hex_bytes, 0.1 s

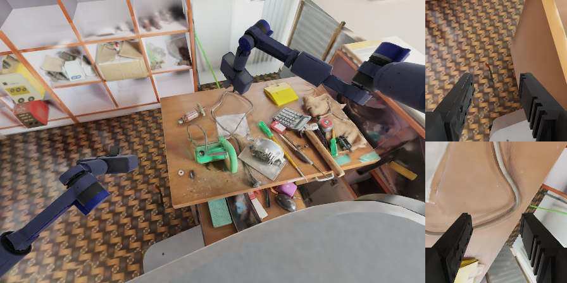R 89 622 717, -7 93 36, -60 -33 73, 34. L -325 653 353, -4 82 57, 100 0 7, 31. Base. Head -22 56. Camera 765, 0 83 56, 100 0 0

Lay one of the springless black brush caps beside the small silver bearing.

7005AD87287381C7CB9708008008008008008009F8800800800800800
